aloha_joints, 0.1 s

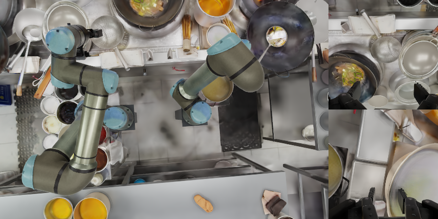R joints 36 -68 137 -167 -74 28, 425 -455 115, 31 6 -95, 94 16 31, 41. L joints 72 -126 112 -104 -82 -14, 379 288 574, 47 1 -88, 1 100 1, 87. Camera -13 9 1470, 4 -4 -100, -6 -100 4
[1.263, -2.192, 1.957, -1.812, -1.434, -0.249, 0.99, 0.634, -1.179, 2.386, -2.922, -1.298, 0.496, 0.46]

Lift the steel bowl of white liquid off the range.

[1.263, -2.192, 1.957, -1.812, -1.434, -0.249, 0.99, 0.645, -1.147, 2.373, -2.939, -1.303, 0.500, 0.00]
